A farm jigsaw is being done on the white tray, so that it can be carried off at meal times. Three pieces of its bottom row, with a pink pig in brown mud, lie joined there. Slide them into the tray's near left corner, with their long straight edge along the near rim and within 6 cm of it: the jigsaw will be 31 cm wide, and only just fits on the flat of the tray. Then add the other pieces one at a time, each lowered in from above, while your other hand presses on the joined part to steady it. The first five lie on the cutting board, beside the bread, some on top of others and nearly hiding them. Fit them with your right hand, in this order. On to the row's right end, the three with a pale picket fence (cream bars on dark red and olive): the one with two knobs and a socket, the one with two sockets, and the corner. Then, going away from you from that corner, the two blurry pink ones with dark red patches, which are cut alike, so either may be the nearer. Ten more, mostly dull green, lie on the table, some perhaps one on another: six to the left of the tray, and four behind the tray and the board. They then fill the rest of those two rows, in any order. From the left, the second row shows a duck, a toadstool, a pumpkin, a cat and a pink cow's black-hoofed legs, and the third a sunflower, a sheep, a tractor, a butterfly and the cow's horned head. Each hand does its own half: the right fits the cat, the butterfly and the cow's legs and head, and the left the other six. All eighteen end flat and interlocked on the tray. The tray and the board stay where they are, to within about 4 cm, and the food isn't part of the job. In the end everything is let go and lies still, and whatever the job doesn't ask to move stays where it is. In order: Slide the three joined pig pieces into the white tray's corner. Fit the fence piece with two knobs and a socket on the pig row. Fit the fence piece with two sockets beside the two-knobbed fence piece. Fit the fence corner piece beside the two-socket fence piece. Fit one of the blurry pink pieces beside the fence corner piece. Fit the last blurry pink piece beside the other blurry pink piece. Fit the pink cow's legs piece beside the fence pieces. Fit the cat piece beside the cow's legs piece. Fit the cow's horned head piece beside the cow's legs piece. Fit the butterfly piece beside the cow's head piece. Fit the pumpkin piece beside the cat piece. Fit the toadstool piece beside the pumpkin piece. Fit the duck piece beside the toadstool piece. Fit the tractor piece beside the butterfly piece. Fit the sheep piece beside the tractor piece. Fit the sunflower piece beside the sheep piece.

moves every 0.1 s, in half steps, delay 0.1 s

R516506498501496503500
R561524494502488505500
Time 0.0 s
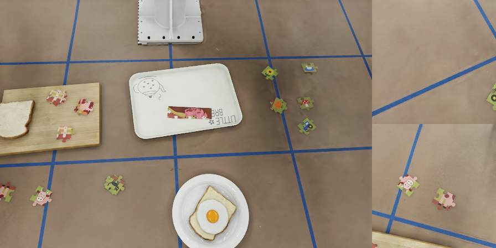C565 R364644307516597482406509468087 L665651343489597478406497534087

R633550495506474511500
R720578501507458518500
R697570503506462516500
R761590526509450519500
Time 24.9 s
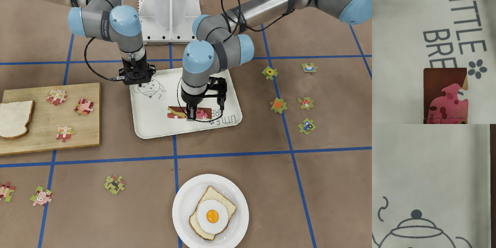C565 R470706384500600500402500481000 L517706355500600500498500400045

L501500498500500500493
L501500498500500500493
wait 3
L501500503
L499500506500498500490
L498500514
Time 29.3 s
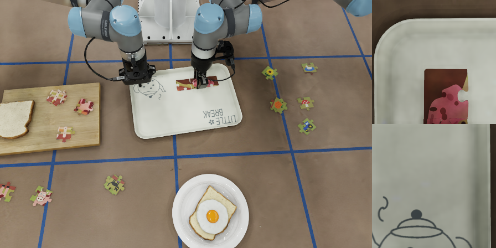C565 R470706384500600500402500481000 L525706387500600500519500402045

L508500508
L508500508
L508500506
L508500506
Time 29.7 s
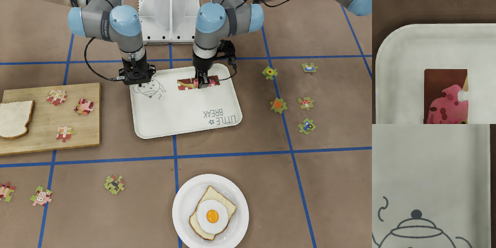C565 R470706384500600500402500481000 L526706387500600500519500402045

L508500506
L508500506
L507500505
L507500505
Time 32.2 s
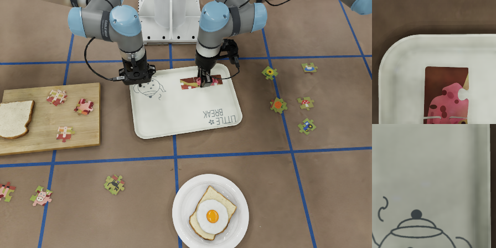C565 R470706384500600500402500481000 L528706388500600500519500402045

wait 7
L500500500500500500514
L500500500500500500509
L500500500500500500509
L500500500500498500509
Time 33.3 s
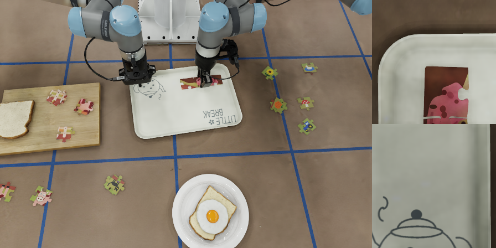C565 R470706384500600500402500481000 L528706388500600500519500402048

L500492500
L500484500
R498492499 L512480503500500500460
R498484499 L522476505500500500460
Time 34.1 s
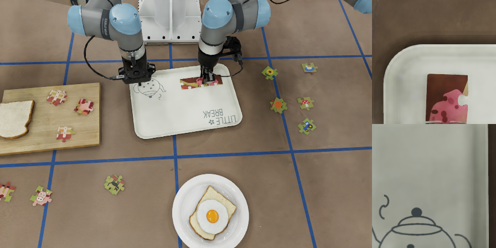C565 R470704384500600500402500481000 L531704389501600500520500402020

R499472497500502500540 L541494507500500500486
R501472498500500500538 L539496506500500500486
R501472498500500500523 L536498507
R501474498500500500514 L534500506
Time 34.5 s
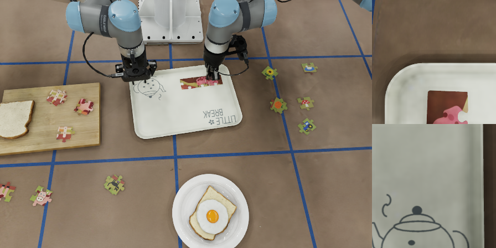C565 R470701384500600500402500481040 L536703390501600500520500402000

R502474496500500500513 L532502507
R502476496 L528502506
R502476496 L524502504
R502476496 L521502502
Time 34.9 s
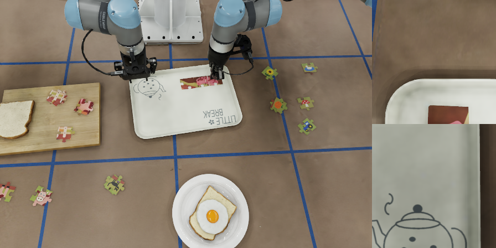C565 R470699384499600500402499481054 L539704391501600500520500402000

R503476497 L519502502
R503476499 L514502502
R503478499 L514502502
R501480498 L511502500
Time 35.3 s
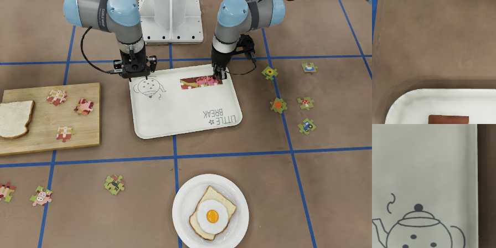C565 R470697384499600500402499481054 L542704391501600500520500402000

R502482496 L509502500
R502482496 L504502500
R502484496
R502484496
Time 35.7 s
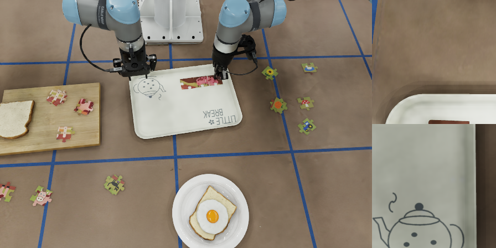C565 R470695384499600500402499481054 L543704392501600500520500402000

R503486499
R503486499 L503502499
R503486499
R502486496
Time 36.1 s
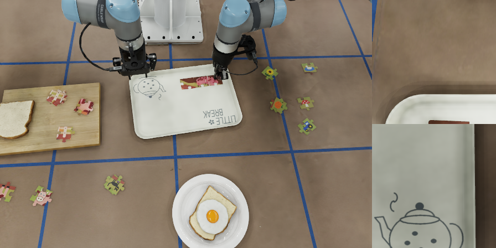C565 R470694384499600500402499481054 L543705392501600500520500402000

R502486496
R502486496
R502488496 L500502500
R501490498
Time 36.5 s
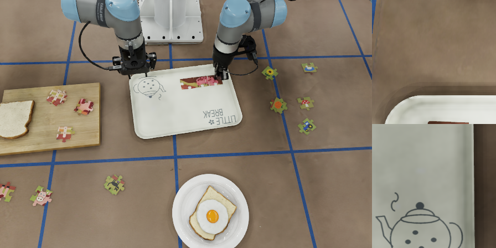C565 R470693384499600500402499481054 L543705392501600500520500402000

R501492498 L500504500
R503492499 L498504499
R501494498 L498504499
R501496498 L497504501
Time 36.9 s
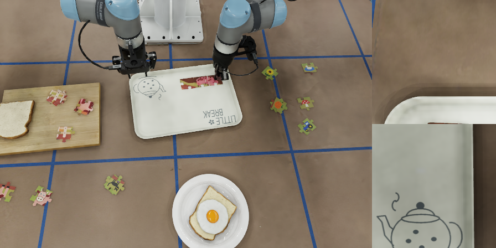C565 R470692384499600500402500481054 L543705391501600500520500402000

hold
hold
hold
hold
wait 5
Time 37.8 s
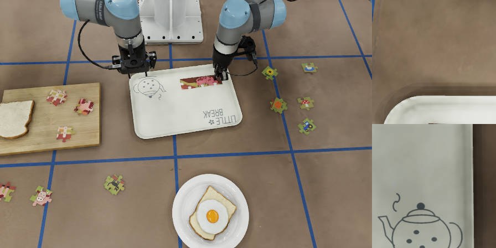C565 R470691384500600500402500481054 L543706392501600500520500402000

L500502500
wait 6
R499500497
R494502493500496500500
R486504483500490500500
R473506471499482502500
R460508456499474502500
R448508445499468502500
R437510434499460502500
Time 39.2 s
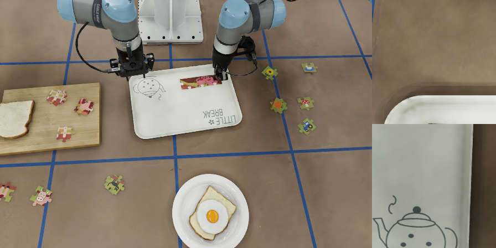C565 R468692381499600500403499475054 L543706392501600500520500402000

R426510424499454502500
R417510416501448503500
R406510409500444504500
R397508405501440503500
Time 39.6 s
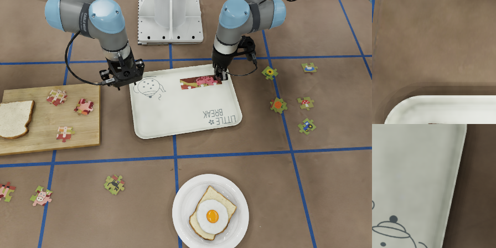C565 R459693372499600500410499457054 L543706392501600500520500402000

R390506402501436503500
R384504400501434503500
R377502401501432503500
R373500401502430501500
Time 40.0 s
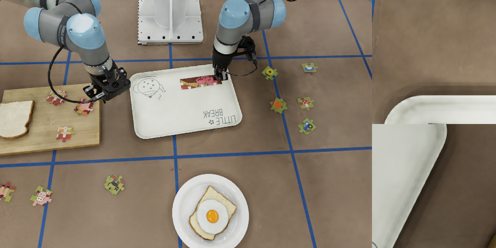C565 R447694361497600499424498435054 L543706392501600500520500402000

R369498404502430501500
R368496408503430499500
R368494412503432499500
R370492418503434499500
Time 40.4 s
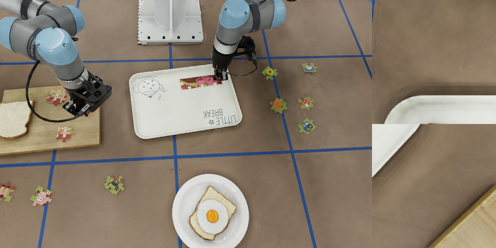C565 R432694350497600500446498416054 L543706392501600500520500402000

R373490425501436498500
R377488431501438498500
R385488439501442498500
R392486447501446498500
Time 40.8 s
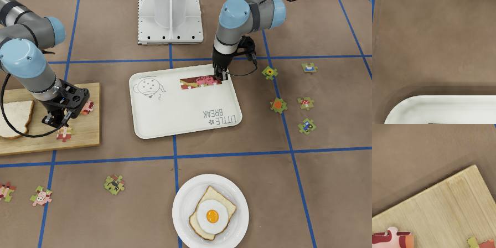C565 R417693340498600500470499404054 L543706392501600500520500402000

R403488453501452498500
R413488460501458498500
R425490467501466498500
R439490474501472498500
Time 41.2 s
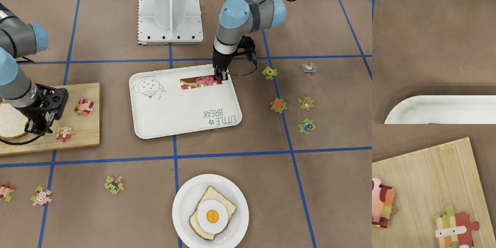C565 R405692334499600500491500400054 L543706392501600500520500402000

R456492481501480498500
R471494487501488498500
R483496493501492498500
R491498496
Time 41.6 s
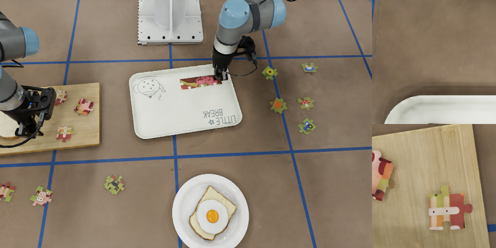C565 R399691332500600500500500400054 L543706392501600500520500402000

R494500498
R496500498
hold
hold
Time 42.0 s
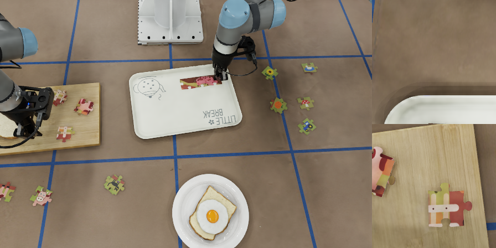C565 R399691332500600500502500400054 L543706392501600500520500402000

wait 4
R518520499
R553560499
R572580499
R567570501
R550550500
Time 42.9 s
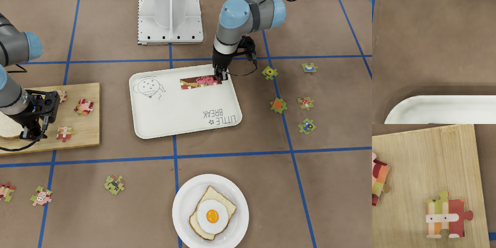C565 R402696331500600500502500400054 L543706392501600500520500402000

R532530503
R519516502
R510508502
R508504501
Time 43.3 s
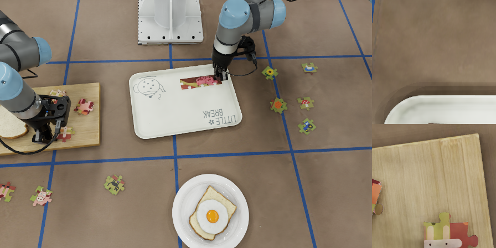C565 R407701331500600500502500400054 L543706392501600500520500402000

R504502500
hold
hold
hold
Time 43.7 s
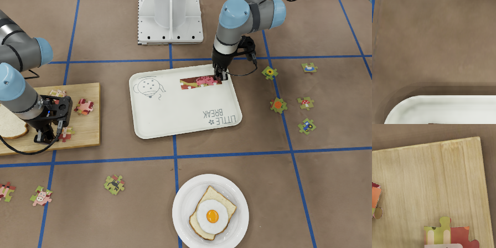C565 R407701331500600500502500400054 L543706392501600500520500402000

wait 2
R499500502
R499502502
R499504502
R499506502
R499508502
R497510501
R497508501
R497506501
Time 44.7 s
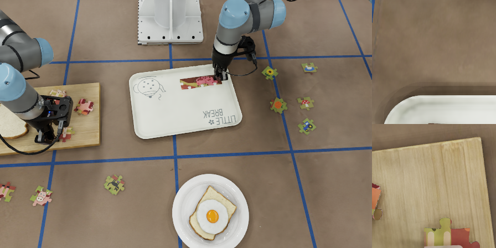C565 R408702331500600500502500400054 L543706392501600500520500402000

R499504502
hold
R499502502500500500494
R500502500500500500494
R498502499500500500494
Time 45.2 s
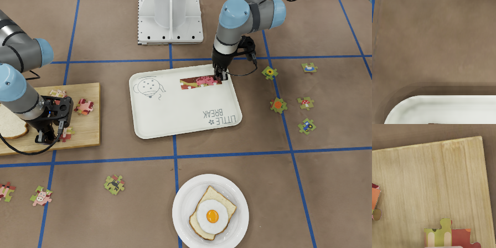C565 R408702331500600500502500400054 L543706392501600500520500402000

hold
R500500500500500500495
R500500500500500500495
R500500500500500500495
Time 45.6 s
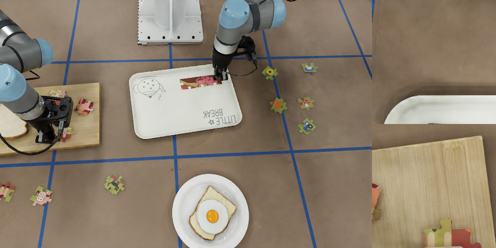C565 R408702331500600500502500400048 L543706392501600500520500402000

hold
R497494501500500500494
R498492499500500500494
R498492499500500500494
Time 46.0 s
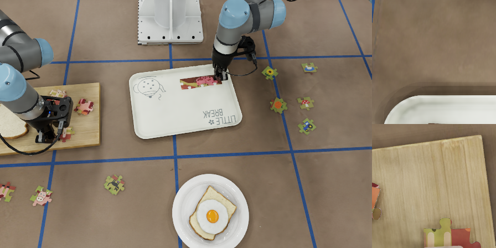C565 R407702331500600500502500400044 L543706392501600500520500402000

R501492498
R499492497
R501494498
R501496498
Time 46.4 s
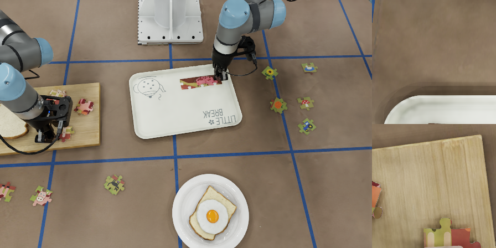C565 R407702331500600500502500400044 L543706392501600500520500402000

hold
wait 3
R500490500
R500480500
R500454500
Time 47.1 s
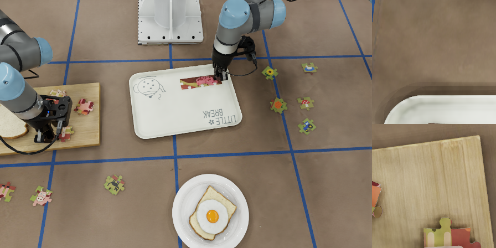C565 R407701331500600500502500400044 L543706392501600500520500402000

R500432500
R499416502
R497404501
R497398501
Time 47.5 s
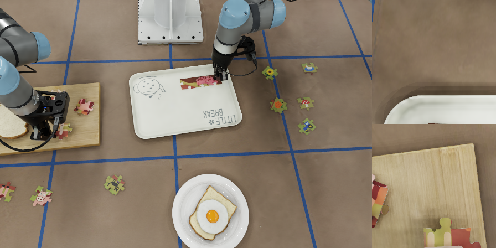C565 R408694331500600500502500400044 L543706392501600500520500402000

R497396501
R497420501
R497444501
R500468500
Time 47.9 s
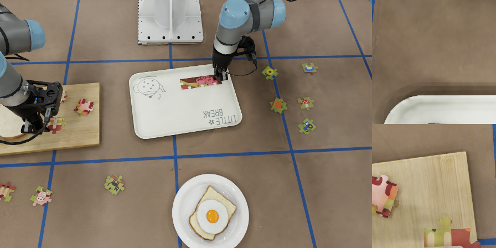C565 R407682331500600500502500400044 L543706392501600500520500402000

R500484500
R502492501
hold
hold
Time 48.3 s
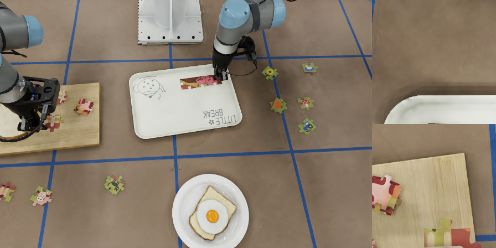C565 R407679331500600500502500400044 L543706392501600500520500402000

hold
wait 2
R522510505499498502490
R583532525501494503490
R673562560500490504490
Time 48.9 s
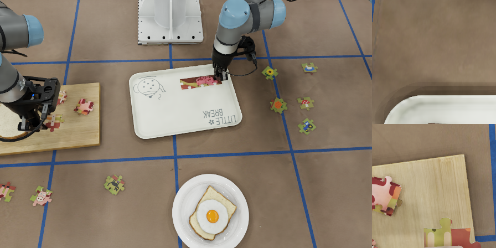C565 R408679331500600500502500400044 L543706392501600500520500402000

R769590613501484507490
R739578603500486504490
R682558583500490504490
R723560625499488502490
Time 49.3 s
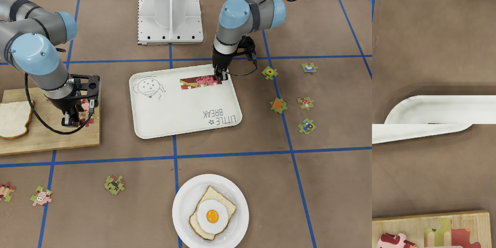C565 R433687340498600500507500400044 L543706392500600500520500402000

R668544599499492502490
R736552659500488500490
R687540631501490498490
R726538677501490498490
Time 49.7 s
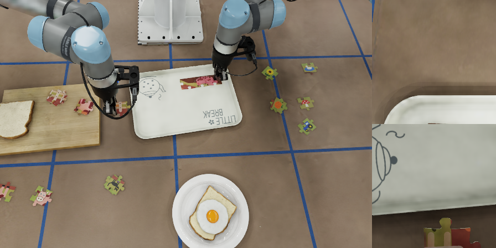C565 R456693353498600499512500401044 L542706392500600500520500402000

R672528640501492498490
R683522662502492496490
R654514643502494496490
R612510609
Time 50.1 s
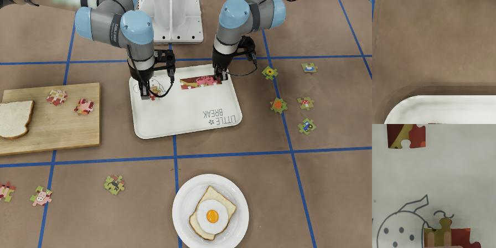C565 R479696371499600500516500401044 L542706392500600500520500402000

R573506573
R539504541
R519504521
R508504512
